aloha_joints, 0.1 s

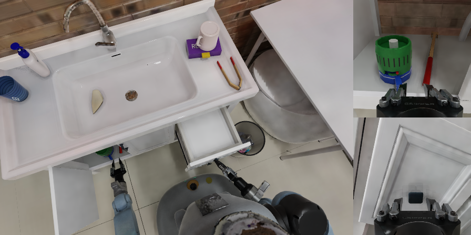R joints -129 69 28 122 75 5 -31, 214 -141 348, 91 40 -15, 0 -36 -93, 50. L joints 72 -66 -26 -65 -25 -10 5, 446 392 49, 87 2 -49, 2 -100 0, 36. Camera 201 73 1339, 28 -10 -95, -34 -94 0
[1.254, -1.160, -0.448, -1.142, -0.439, -0.178, 0.079, 0.34, -2.249, 1.208, 0.482, 2.128, 1.305, 0.093, -0.544, 0.48]

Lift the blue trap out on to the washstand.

[1.252, -1.214, -0.482, -1.141, -0.422, -0.194, -0.001, 0.35, -2.249, 1.208, 0.482, 2.128, 1.305, 0.093, -0.544, 0.48]
